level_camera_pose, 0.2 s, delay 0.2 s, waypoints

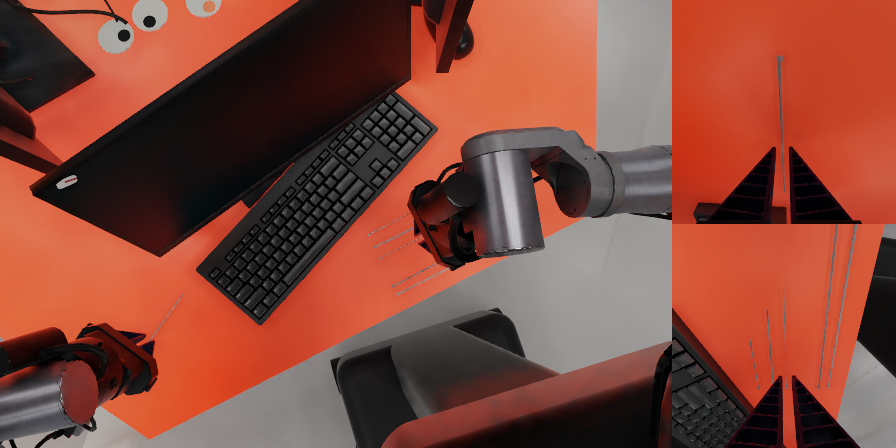R 128 807 63, -7 100 -4, 45 0 -90, 12. L -302 845 -98, 5 100 7, -82 0 57, 15. Camera 866, 0 99 10, 100 0 0
R532702266493600496545500410012 L424711225505600507418500557015

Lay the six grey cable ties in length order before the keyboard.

R532702266493600496545500411011 L424714225505600507418500557014
